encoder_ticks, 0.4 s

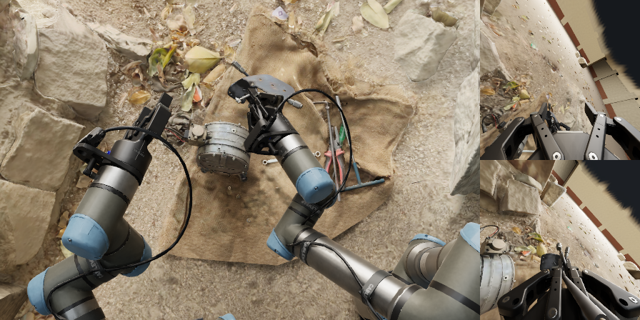R joints -48 -100 -123 15 66 -34, 627 -68 305, 88 24 -41, 47 -60 65, 11. L joints -75 -80 -106 -29 46 -33, 601 137 538, 77 -51 -39, 0 -61 79, 80. Camera 352 33 1439, 11 -3 -99, -25 -97 0
1498,912,647,2215,2800,1665,11,1198,1134,839,1721,2571,1671,80

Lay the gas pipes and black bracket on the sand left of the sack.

1509,910,674,2197,2821,1635,0,1198,1134,839,1721,2571,1671,80
